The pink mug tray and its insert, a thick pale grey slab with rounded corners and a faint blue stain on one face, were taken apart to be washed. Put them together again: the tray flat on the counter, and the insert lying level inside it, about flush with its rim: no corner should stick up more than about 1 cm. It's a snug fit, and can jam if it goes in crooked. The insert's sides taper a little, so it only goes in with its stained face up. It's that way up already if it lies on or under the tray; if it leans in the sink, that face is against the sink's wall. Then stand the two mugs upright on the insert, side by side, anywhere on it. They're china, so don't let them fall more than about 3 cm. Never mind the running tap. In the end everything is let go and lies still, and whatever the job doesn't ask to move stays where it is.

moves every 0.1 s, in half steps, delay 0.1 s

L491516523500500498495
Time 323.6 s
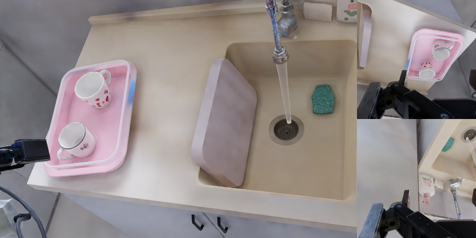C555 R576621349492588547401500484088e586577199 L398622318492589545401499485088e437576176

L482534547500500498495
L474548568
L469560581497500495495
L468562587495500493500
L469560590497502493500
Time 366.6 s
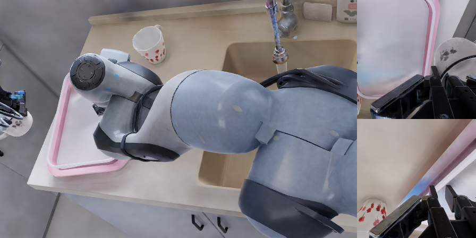C555 R401698395477588542412499453020e508613300 L351664376495597525400496496008e414558267

R508556500
R510556500501502494500
R513566497499502494500
R513576497499504494500
R515582495498504491500
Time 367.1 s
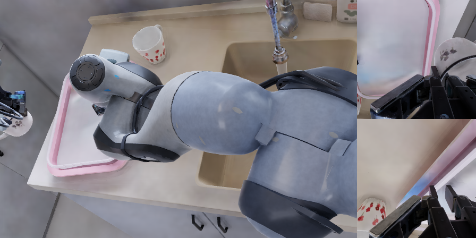C555 R401698395477588542412499453020e508614300 L351664376495597525400496496008e414558267

R518584493498504491500
R518588491498502491500
R520594492498502491500
R522600490496502491500
R522604490496504491500
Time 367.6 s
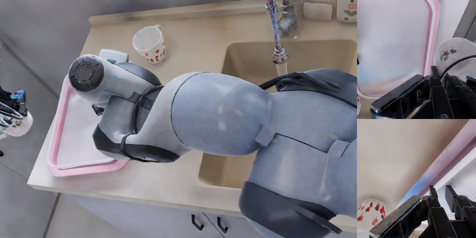C555 R400698395477588542412499453020e508615300 L351664376495597525400496496008e414558267

R525610489496504491500
R525610489496504491500
R525610489496502491500
R525608487496502491500
R525608487496502491500
R525608487496502491500
R525608487496502491500
R525608487496502491500
R525608487496502491500
R525608487496502491500
R525608487496502491500
R525608487496502491500
R525608487496502491500
R518572491497502493500
R511538494497500495500
R507510497498500498500
R502482498500500500500
R506478499500500500490
R510472500502500500490
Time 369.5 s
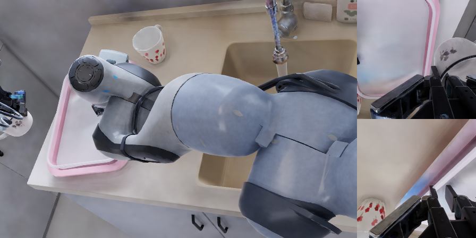C555 R400698396477588542411499454020e508615301 L351664376495597525400496496008e414558267

R513476499504500501484
R513480497504502501493
R513492497504500499494
R509500496
R511512494502502498500
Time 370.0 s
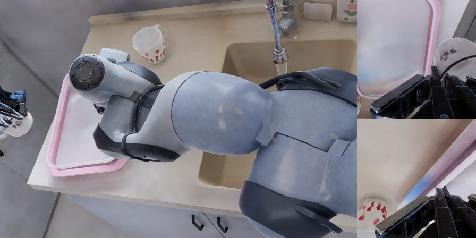C555 R401698396477588543411500454003e508614301 L351664376495597525400496496008e414558267

R516526493
R520538490499502496496
R523552488497502495514
R528566485495502493500
R530578482495502493500
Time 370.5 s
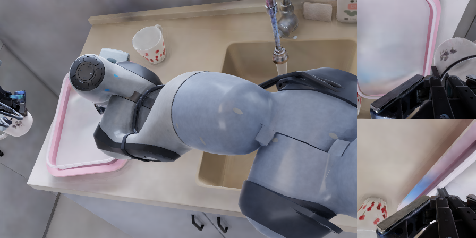C555 R401698397478588543411500454013e508614301 L351664376495597525400496496008e414558267

R531588478493502493491
R530596473491502492486
R532602472492502490486
R539604477490504488500
R540610476490504488500
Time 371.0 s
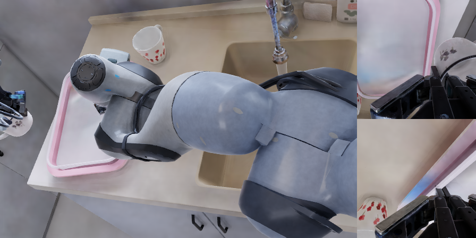C555 R401698396477587543412500453004e508614301 L351664376495597525400496496008e414558267

R542614474490504488500
R543620472488504487500
R544626472488504487496
R547630471489504485514
R547630471489504485500
R545628468488504487500e492532500
R500500500500500500500
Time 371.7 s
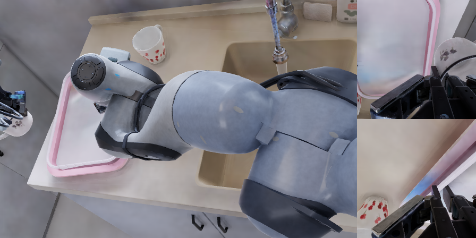C555 R402698397478587543411500454018e508614301 L351664376495597525400496496008e414558267

R500500500
R500500498
hold
R505492495502510500482 L490518520
R509486494506518501482 L477536542
R514480491508526502483 L468550557
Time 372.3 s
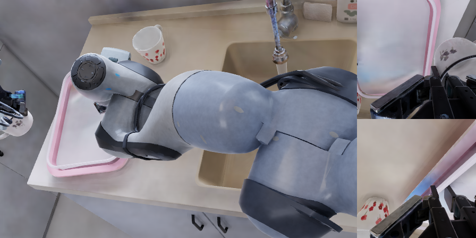C555 R402698397478587543411500455009e508614300 L351664377496597526400497496008e414559268

R519480488510530500500 L458562567
R522480484510532500500 L454568574
R522480484510530500500 L454564572
R526480485510532502500 L459570569
R529480488510534502500 L463574562
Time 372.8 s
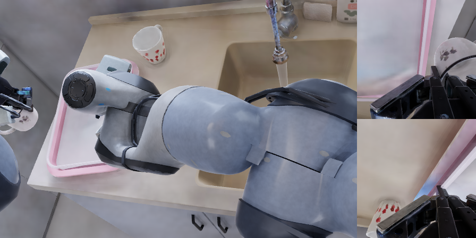C555 R403698395485585551404500472000e505614296 L345675388496597525400497495008e411568281

R529480490510532502500 L471562551
R524486491510530502500 L478570538
R520494490510528502500 L484576527
R516496493510522502500 L488556518
R509504498508512500500 L491558513
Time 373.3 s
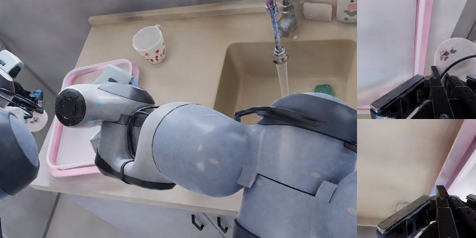C555 R407699393495583556400500491000e503613291 L342691395497597523400497496008e407578292

R504508503506506499500 L494552509
R501508506506504501500 L494550507
R492500509506504501500 L501534506
R484492509506502501500 L503518505
R480492508 L507504506
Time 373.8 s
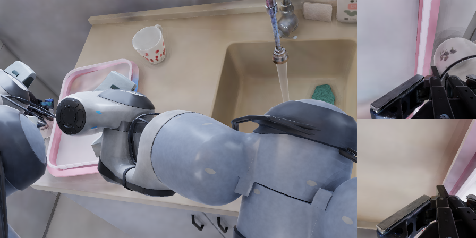C555 R407702392497582557400501494000e502615290 L343701395497597523400497496008e406583295

R476492507 L511496504
R474490507505500505500 L516494503
R473488505505500507500 L518496502504500501493
R479490504505500505500 L516496499
R477488503505498507500 L521496496502500498493
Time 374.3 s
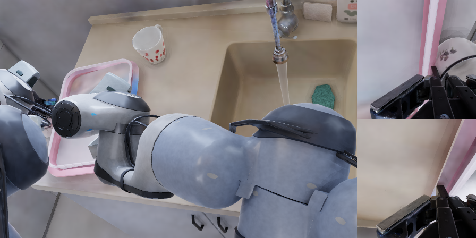C555 R405702392497582557400501494000e502618290 L344701396497597524400497497008e406583296

R473486501505498507500 L527498497
R469486500504498509500 L529498498
R465484499504496509500 L535498497501500496493
R462484498504496511500 L541500498
R460482498504496511500 L541500498
R462482498504496511500 L541500498
R462484496504496511500 L541500498
R462484496504496511500 L542500496
R462484496504496511500 L542500496
R462484496504496511500 L542500496
R462484496504496511500 L542500496
R462484496504496511500 L542500496
R462484496504496511500 L542500496
R462484496504496511500 L542500496
R462484496504496511500 L542500496
R456482493500500520500 L547500498499500494493
R453480490497506532500 L553500499500502492493
R449480488493508542500 L559500500500502490493
R446478485490508549500 L566502499498502489493
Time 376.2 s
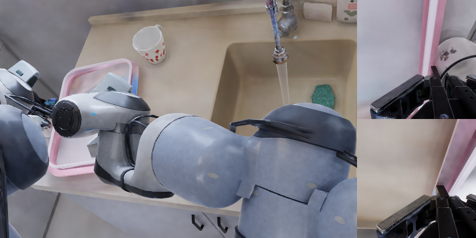C555 R405702393497582558400498497000e502618291 L344701396496597524400497496008e406583296

R446478477487508554500 L571502500497502487493
R445476470484508556500 L579504502497504485493
R442474464484510558500 L587504502495504483493
R441474459484510558500 L593504503495504483493
R441474459488506547500 L593504503495504483493
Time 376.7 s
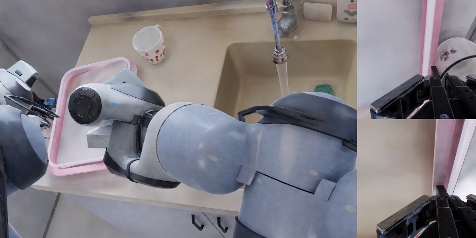C555 R404701394483583554403476507000e504614292 L343701396496597524400497496008e406583296

R443474460493502535500 L593504503495504483493
R443474460496498528500 L593504503495504483493
R443474462497496524500 L593504503495504483493
R443474462498496522500 L593504503495504483493
R443474462496496522500 L593504503495504483493
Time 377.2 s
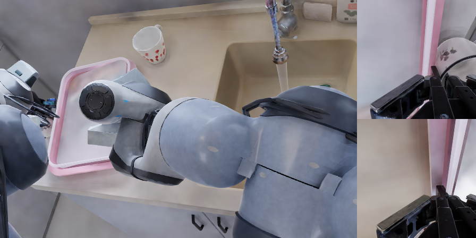C555 R403701394478582553406468511000e504611292 L343701396496597524400497496008e406583296

R443474462496496522500 L593504503495504483493
R443474462496496520500 L591504502495504483493
R445474462498496520500 L591504502495504483493
R445474462498496520500 L593504503495504483493
R455478468497496516500 L573502501497504485493
R468484477498498512500 L555500501496502489493
R479488483498498508500 L539500500498502491493
R490490490499498504500 L522498501499502496493
R499494494 L510496500500500498493
R506496499500500500500 L498496500
R525472499498496502500 L494464499
R545446501493494503500 L488430498
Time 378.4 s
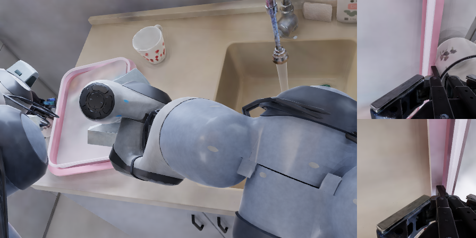C555 R404701394478582553406468511000e505610293 L343700397497597524400498496008e405582295

R546440505487488505514 L495408483
R538438504480482510500 L501392464
R526444501475478513500 L509390447497500504493
R518452500474476515496 L534414425
R512462500474476515494 L560440408
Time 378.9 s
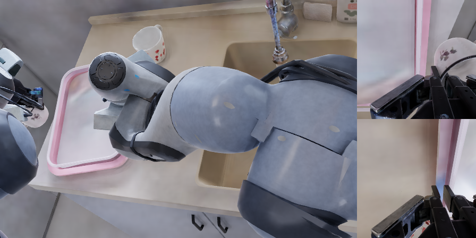C555 R409695397471586542406466505014e511603299 L342685397497597526400498498008e407577290

R509468498474476515494 L578462398
R507472495474476515500 L589476396
R504470499474476515500 L588482398497498504493
R502468500475476513500 L586484397
R497466504475476513508 L586486397
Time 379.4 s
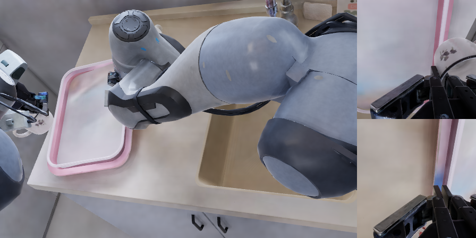C555 R411692399460589523409460498008e520601309 L355682385499597523400499499008e412567280

R495466505476476516508 L586484399
R489470506476476518507 L586484399501500504493
R486478507476476518500 L590484402
R483482511476476519500 L593482407
R481482512476476519500 L594482409
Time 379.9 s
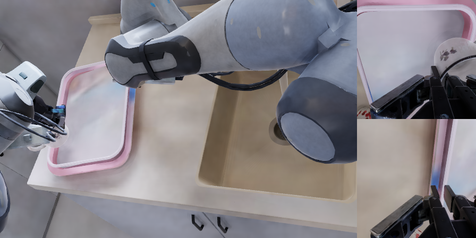C555 R414687400454589503411455492016e526603316 L369683372498598522400498499008e416559269

R478486510482482517500 L597484416
R474490507491490514500 L600484421
R469494500495494513500 L601486425
R469494490498496512500 L606486432505500503493
R472490486498496510500 L609486439
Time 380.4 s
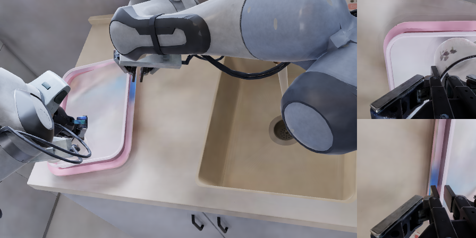C555 R414687403451587495413451491016e527610320 L385683362497598521400497499008e419555258

R476488489498496510500 L612486443506502501493
R481490492498496508500 L613486448506502501493
R489496496 L610486451506502501493
R496502499 L608486451508500502493
R500504502 L608488453508500502493
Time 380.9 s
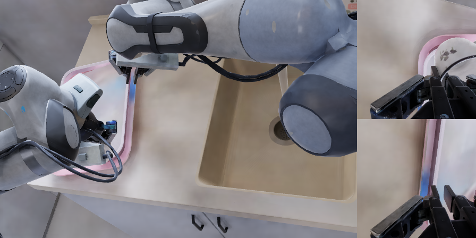C555 R411685401447585492416447489016e527611320 L403683357497598520400497499008e421552251

R502504502 L608488451508500502493
L606488450508500502493
R502502500500502500504 L602498452508500502493
R500500498 L599508453508500502493
R500500498502502502500 L591516453506500501493
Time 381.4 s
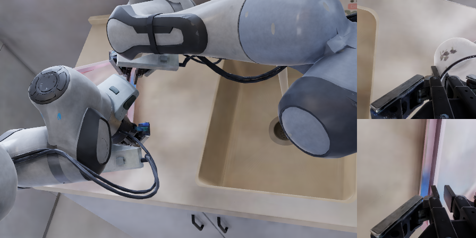C555 R411686401447585492416447490018e526612320 L420684353497598520400497499008e423552247

L567540461506502501493
R500502498501502504500 L543562468506502501493
R503502496 L526582475506502501493
R503502495501502504500 L516580481
R504498493499500506500 L513566486
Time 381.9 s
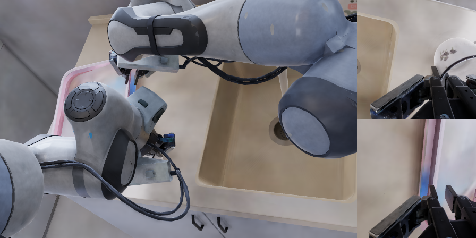C555 R410687402445584494417445490020e527611320 L430694348496598521400496499008e425553251

R504494491498500508500 L510548490
R504492491498500508500 L507532493
R506492491498502510500 L507522495506500499493
R504494491498502510500 L507518497506500499493
R504494489498502512500 L505512497
